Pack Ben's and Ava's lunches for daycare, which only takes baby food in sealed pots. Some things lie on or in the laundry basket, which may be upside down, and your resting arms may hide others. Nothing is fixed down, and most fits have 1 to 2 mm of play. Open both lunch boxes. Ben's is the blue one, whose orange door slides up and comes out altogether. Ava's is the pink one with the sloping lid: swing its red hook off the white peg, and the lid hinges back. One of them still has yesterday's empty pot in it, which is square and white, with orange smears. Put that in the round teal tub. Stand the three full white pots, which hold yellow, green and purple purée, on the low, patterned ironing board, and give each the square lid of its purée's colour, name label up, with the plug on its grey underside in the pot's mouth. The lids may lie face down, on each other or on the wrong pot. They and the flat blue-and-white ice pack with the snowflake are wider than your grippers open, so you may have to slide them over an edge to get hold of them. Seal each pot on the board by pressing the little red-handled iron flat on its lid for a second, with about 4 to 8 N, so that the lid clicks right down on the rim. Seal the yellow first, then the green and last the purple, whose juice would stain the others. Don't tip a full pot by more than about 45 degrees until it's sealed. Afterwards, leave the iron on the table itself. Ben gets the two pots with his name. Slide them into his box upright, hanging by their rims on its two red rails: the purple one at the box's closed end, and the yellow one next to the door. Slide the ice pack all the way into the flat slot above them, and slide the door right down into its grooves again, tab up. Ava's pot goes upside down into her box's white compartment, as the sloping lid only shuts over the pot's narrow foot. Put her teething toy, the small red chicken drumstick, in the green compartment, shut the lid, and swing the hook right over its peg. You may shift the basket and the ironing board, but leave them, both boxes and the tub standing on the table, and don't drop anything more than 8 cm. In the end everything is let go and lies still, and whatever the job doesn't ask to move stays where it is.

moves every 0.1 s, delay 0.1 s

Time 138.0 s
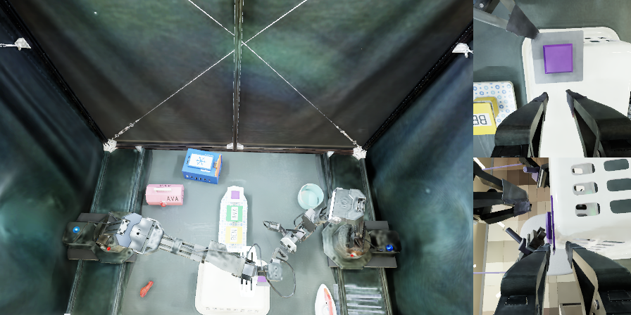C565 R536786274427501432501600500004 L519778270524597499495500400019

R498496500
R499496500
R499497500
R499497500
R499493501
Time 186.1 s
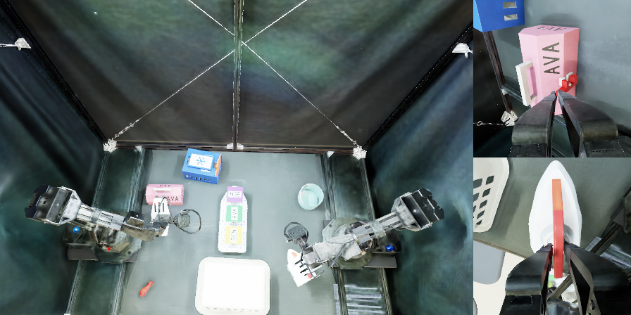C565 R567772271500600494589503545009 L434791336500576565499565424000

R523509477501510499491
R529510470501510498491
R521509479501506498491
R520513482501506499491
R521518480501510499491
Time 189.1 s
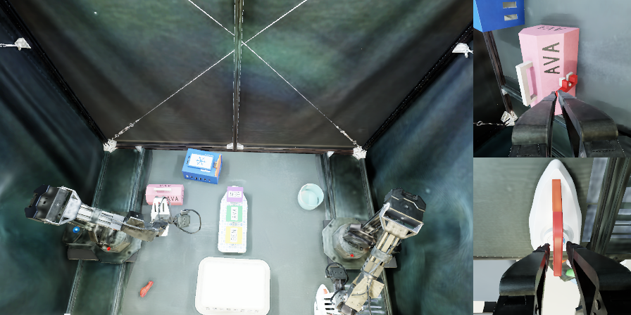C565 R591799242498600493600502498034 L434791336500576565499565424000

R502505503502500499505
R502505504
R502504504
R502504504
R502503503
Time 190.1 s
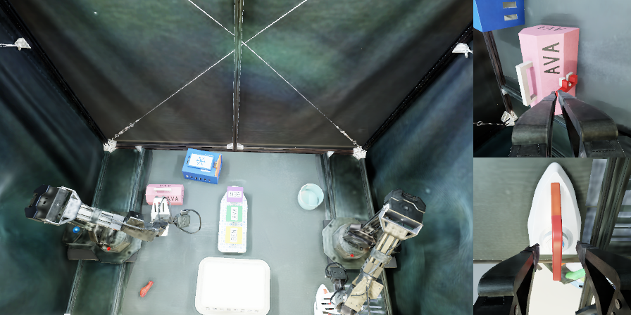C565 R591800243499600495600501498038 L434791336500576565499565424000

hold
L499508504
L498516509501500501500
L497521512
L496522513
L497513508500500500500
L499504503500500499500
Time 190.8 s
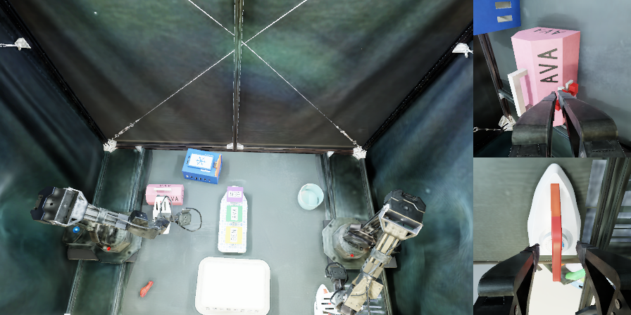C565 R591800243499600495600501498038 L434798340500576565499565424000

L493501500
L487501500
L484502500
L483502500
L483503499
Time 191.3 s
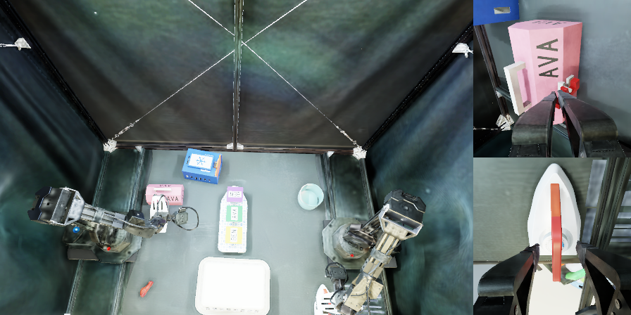C565 R591800243499600495600501498038 L429798340500576565500565424000

L483504499
L483505499
L482506499
L488504499
L494503499
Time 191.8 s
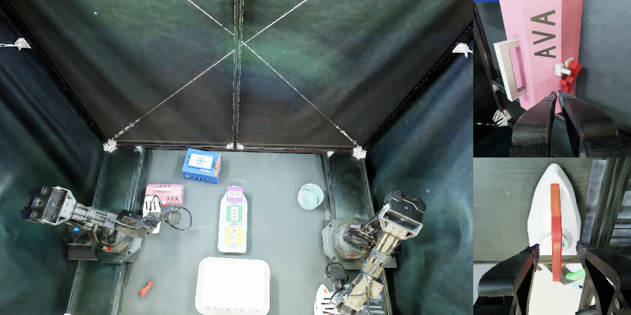C565 R591800243499600495600501498038 L423799340500576565500565424000

L499501499
L502500499499500499500
L504491495
L505482491
L506476488500500501500
L506475486
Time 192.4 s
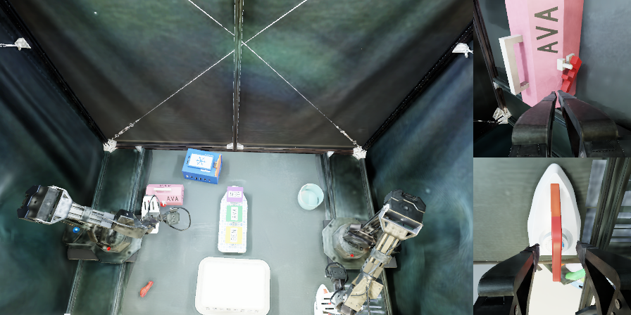C565 R591800243499600495600501498038 L424795339500576565500565424000

L505483490
L503492495
L503497498
L503498498
L503499498
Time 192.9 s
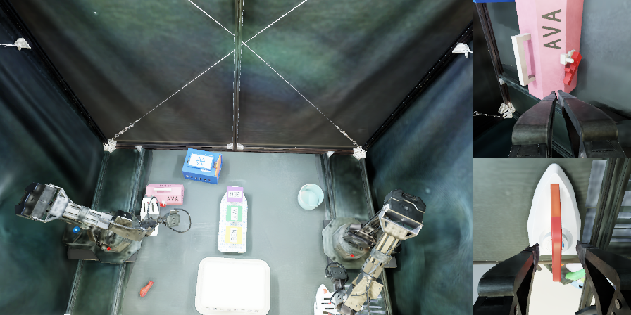C565 R591800243499600495600501498038 L424791336500576565500565424000

L503498498
L503499499
L502499499
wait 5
L504500512505500501522
L508499524509499502522
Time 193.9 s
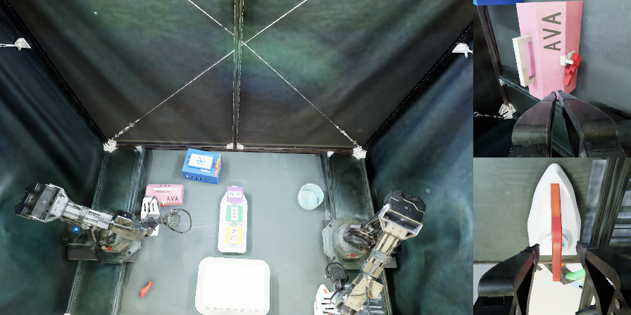C565 R591800243499600495600501498038 L425791337500576566499566424003

L511497532512499501516
L512495535513498500500
L507501529509499500500
L502506524506500501500
L498510520
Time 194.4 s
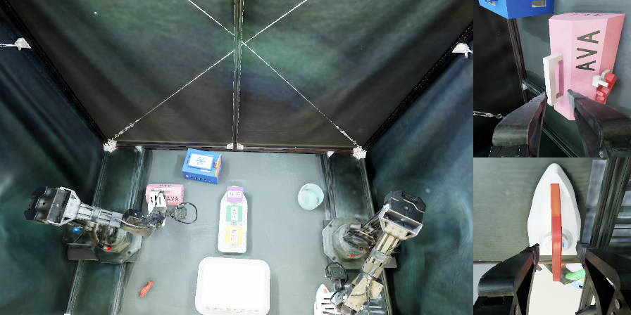C565 R591800243499600495600501498038 L430790349499564577497576436022

L494513518
L493510512
L493506506
L497501502500499499492
L500498501500499497492
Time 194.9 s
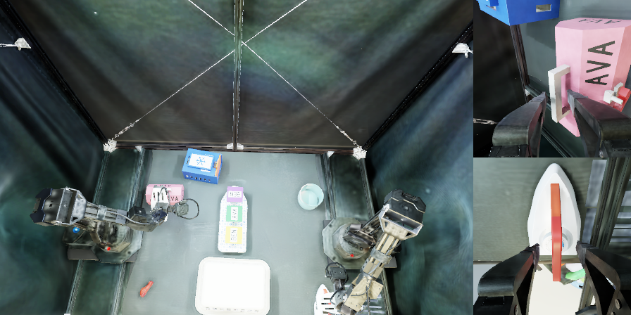C565 R591800243499600495600501498038 L431793353500564577497577436019

L499498501500499497481
L498498501500499498485
L497499501500498499488
L497499501500498499489
L498500501500499499489
L497497505492499499490
L497495509485498499490
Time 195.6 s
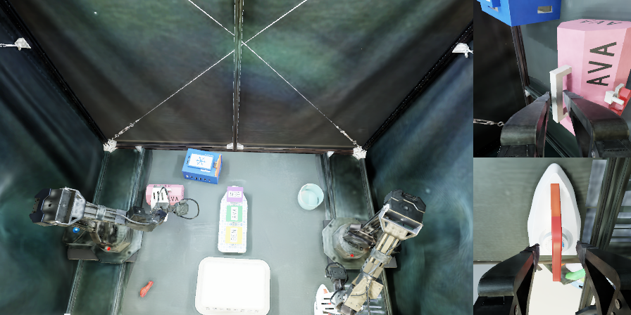C565 R591800243499600495600501498038 L431792353501566575497575434013

L498493512481498498490
L498494512479498498490
L499496511478498499490
L499499511478497500490
L499500511478497499490
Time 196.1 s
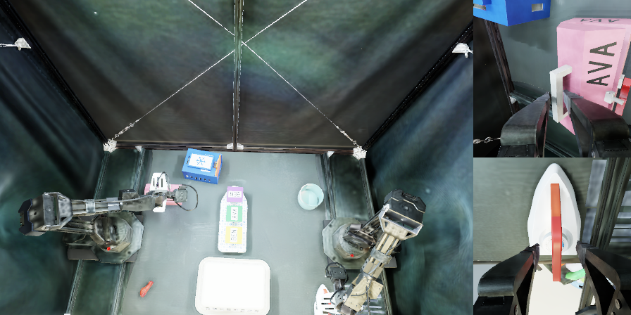C565 R591800243499600495600501498038 L430790357500584554497554416013

L499500511478497499490
L499501511479497499490
L499502509481497499490
L499502507485497499490
L500502506486497499490
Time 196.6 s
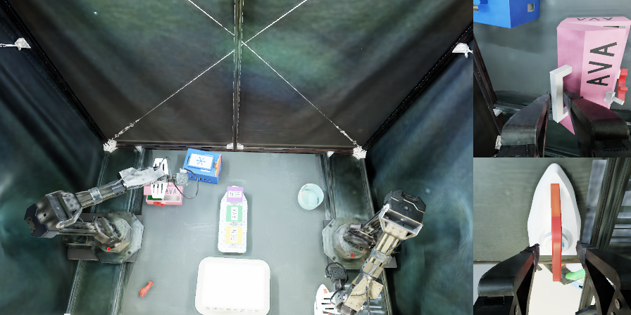C565 R591800243499600495600501498038 L430789362499597525497525403013

L500501506486498499490
L501499506486499499490
L501500504490498499490
L501500501495499499490
hold
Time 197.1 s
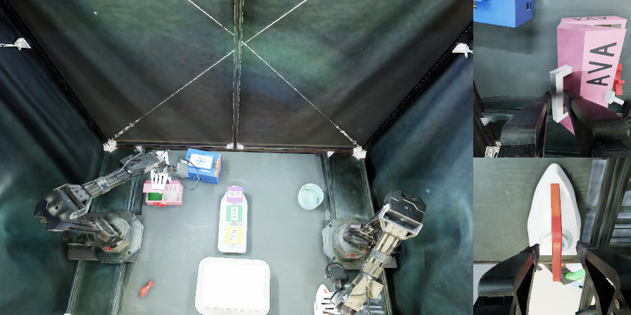C565 R591800243499600495600501498038 L430789364499600509499509400013

hold
hold
hold
L502500501
hold
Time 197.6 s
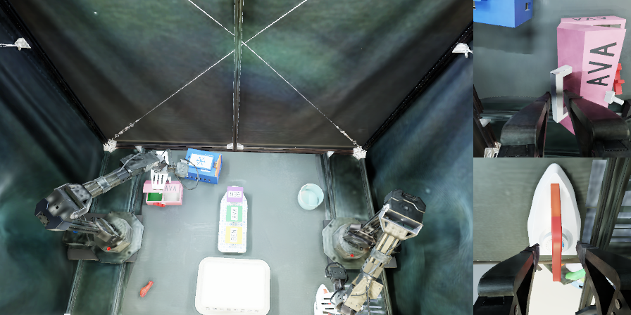C565 R591800243499600495600501498038 L430789364499600509498509400013

hold
hold
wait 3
L501501504492500500490
L501501508485500500490
L498502510480499500490
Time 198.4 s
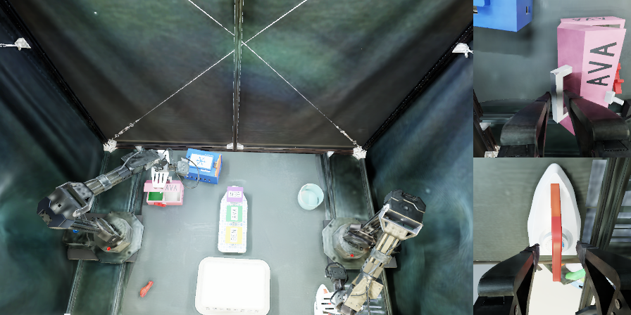C565 R591800243499600495600501498038 L431789365500600500498500400013

L497503510478499500490
L497504509478499501490
L498505509478499501490
L497505508478499501490
L497505507478500501490
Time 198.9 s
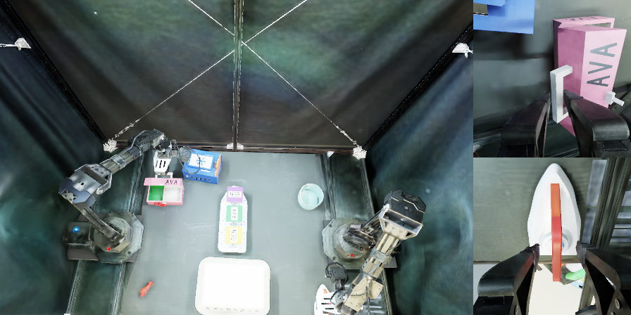C565 R591800243499600495600501498038 L431791370500595468498468405013

L498506507478499501490
L498506506478500501490
L498506506478500500490
L498507504478500500490
L497506504478500501490
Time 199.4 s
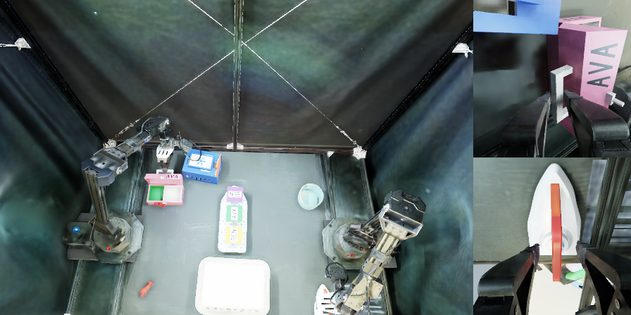C565 R591800243499600495600501498038 L431794373500579439499439421013

L498506504478501501490
L498503501486501500490
L498499499493501500490
L498496498498501500514
L498495497499501500511
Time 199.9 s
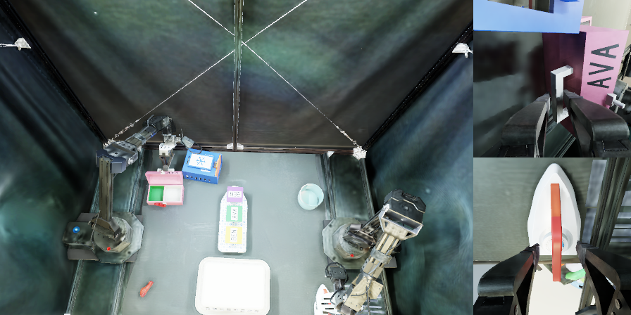C565 R591800243499600495600501498038 L431797375500566425500425434013

L498495498499501500508
L498494498
L499495497
L499496499
L499492504
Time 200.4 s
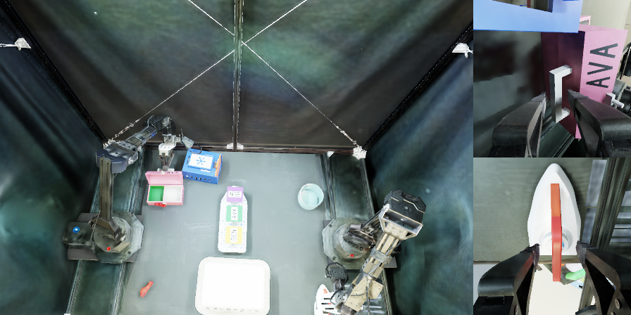C565 R591800243499600495600501498038 L431797375500565424500424435022

L500487509
L499479510
L499473509
L499480506
L499488504
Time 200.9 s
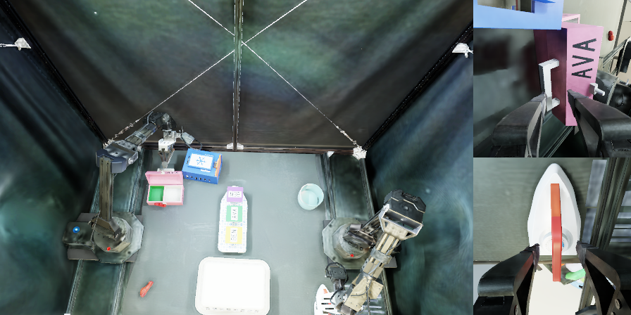C565 R591800243499600495600501498038 L431790377498565424499424435022

L499493503
L499494503
L499495503
L500496502
hold
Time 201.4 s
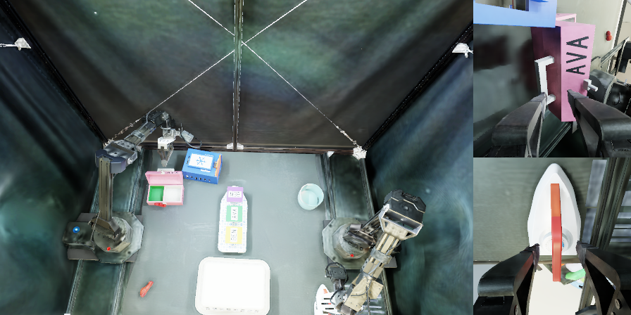C565 R591800243499600495600501498038 L431789378499565424499424435022

hold
hold
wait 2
R500481500499500501500 L500478500504497502518
R499463500 L500455500507493503518
R493464502495498504521 L499448494507492503510
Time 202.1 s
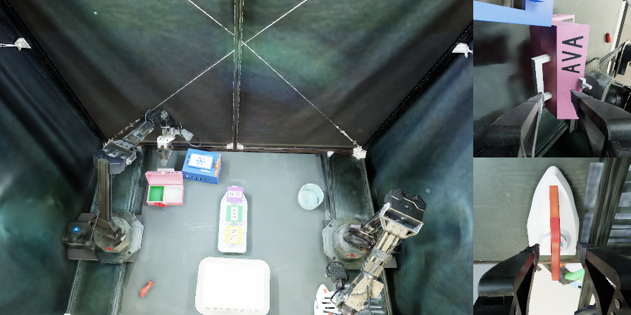C565 R592795244499600495600501498038 L431782378500568427504427432039

R489476504492497507521 L499454489506493502500
R487485506491496508512 L499462487505494502500
R485491509491495509500 L498474476504494503500
R484493510491495511500 L498484465503494503500
R482493510491496512500 L499491460503494503500
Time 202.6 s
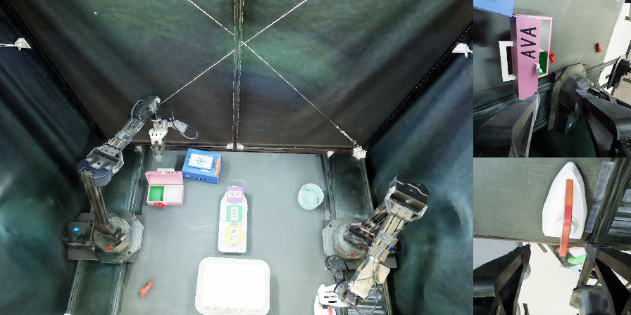C565 R587788247488598482599513504058 L429764371506576435515435426039

R482493509492496512500 L500497457504495503500
R482494509493495512500 L500502456503495504500
R482494510493495513500 L500505455503495504500
R488496507496497508500 L500507470501497503500
R487496507497498509500 L500507470501496503500
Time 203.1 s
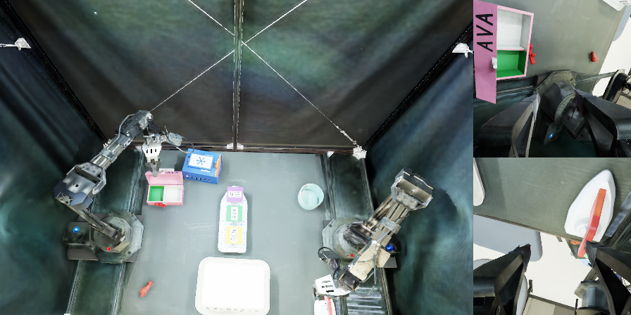C565 R580784250474592470595530509058 L429761354509581443524442422039

R485496507497497511500 L499508465502495503500
R482494509495496514500 L499508458503495503500
R487496506497497509500 L500508471501497503500
R487496507498497509500 L499508470500497503500
R486495508499497511500 L499508465501495504500
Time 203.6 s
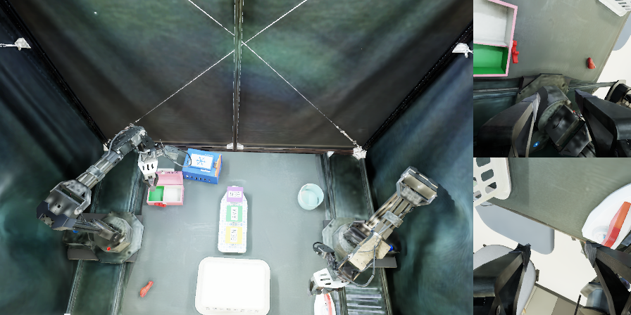C565 R575782253462585464589544512058 L428761341511585448533448421039

R482493510498497514500 L499508459502495504500
R487496506499498510500 L500508471501497503500
R486496507500498510500 L499509471501497504500
R485495508501497512500 L499509467501495505500
R481493510501497515500 L498509459501495505500
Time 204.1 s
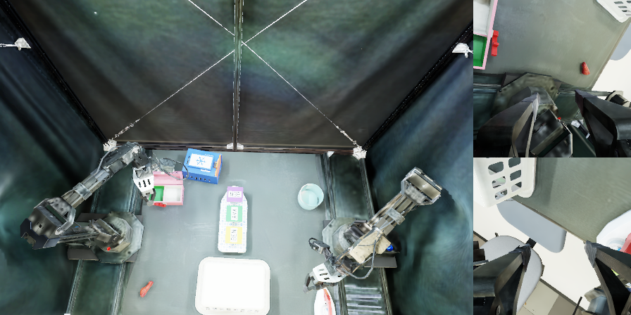C565 R569779257449577461579559514058 L427761326513589456541455421039

R486495507501498510500 L499509472500498504500
R487495507502498510500 L499510472500497504500
R485494509503497512500 L499510467501495505500
R481493511504497514500 L498509459502496505500
R486495508503499510500 L499508472500498505500
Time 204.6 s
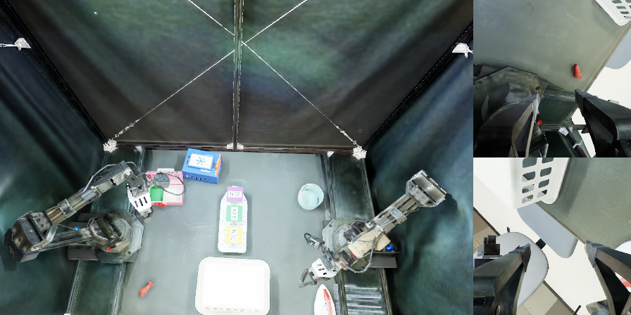C565 R563776261438568461567572519058 L426761311514591462549460422039

R485496508504498510500 L498511474500498506500
R482496509506497512500 L497512470501496507500
R481496511506498512500 L496512468501498507500
R478494513508498514500 L497511467502498507500
R475491514510497517500 L497511468503496507500
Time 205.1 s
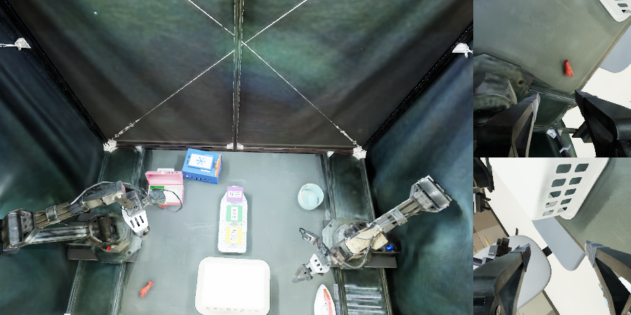C565 R556774265428559464553581526058 L424762298513593466556465425039

R471489517513497518500 L499508465504497506500
R471488518514497518500 L500506465505497506500
R470487518515497518500 L501508465505496507500
R468485519516498519500 L501510464506496507500
R470492522517499516500 L502510463507496507500
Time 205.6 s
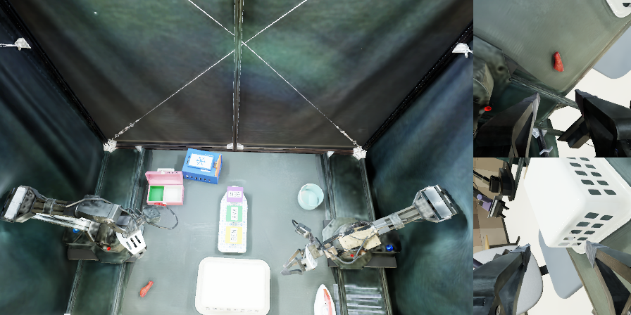C565 R544769273415544471528584546058 L422762282511595472565472429039

R472497525516501514500 L502509461508496506500
R482500518509502509500 L503508473506498504500
R485502518509501507500 L503513472506498503500
R486506520512500507500 L504518469507495504500
R486506522513501507500 L502519466507497504500
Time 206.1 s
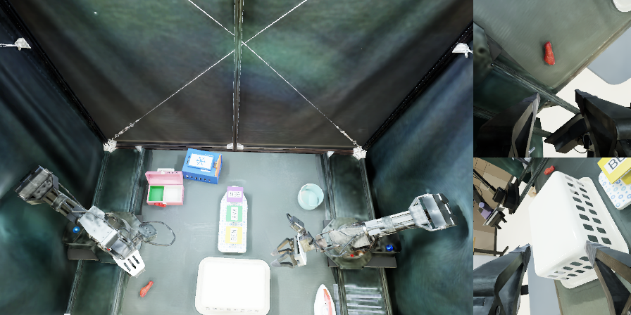C565 R535770282409536479516576563058 L421764269508597479572479433039

R488508521513501506500 L502529473508496504500
R490512521513500505500 L503538479508495504500
R490513523513500505500 L502546482509495504500
R491514524514500504500 L500552490510495505500
R493515523514500504500 L500555496510495505500
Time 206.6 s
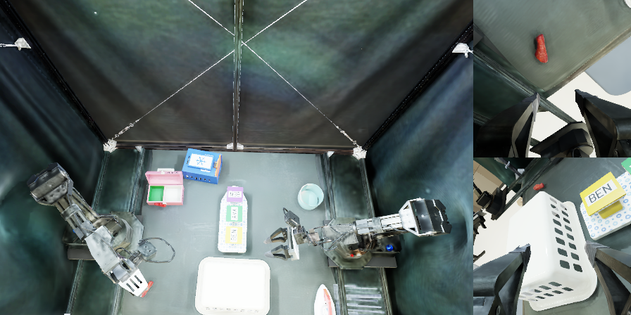C565 R531775292407533486511562577058 L422776259506599486578486439039

R494517523514500503500 L499555501510495505500
R496510515509500503500 L499541503508497504500
R494509516509500503500 L498541503508497504500
R492511519512499504500 L498547504509496505500
R490512525514499505500 L497553504510495505500
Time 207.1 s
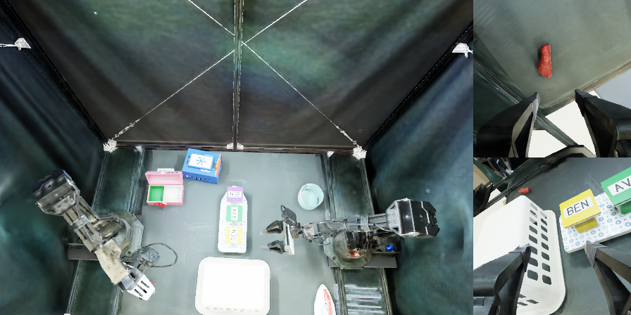C565 R529782300406532491508547588058 L423791258503600493584494445039

R492506518509500504500 L496540505508497504500
R492509521510500504500 L496526505506500503500
R490514525514499505500 L496516506505501503500
R490512527513500505500 L496514507505501502500
R489512528513501506500 L496513506505501502500
